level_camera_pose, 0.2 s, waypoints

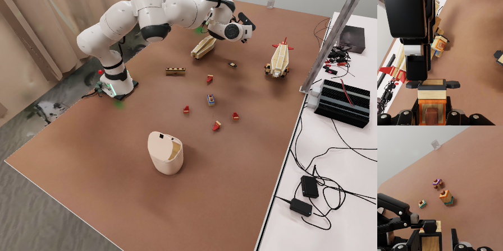R 294 665 1255, 32 47 83, 70 48 -54, 44. L 289 693 1300, 70 49 -52, -65 74 -18, 32. Camera 848, -3 78 62, 100 3 0
R573666564532547583570548446044 L572673575570549448435574482032

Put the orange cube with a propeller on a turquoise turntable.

R572668565529548583570548447044 L573671573570548447435574481000
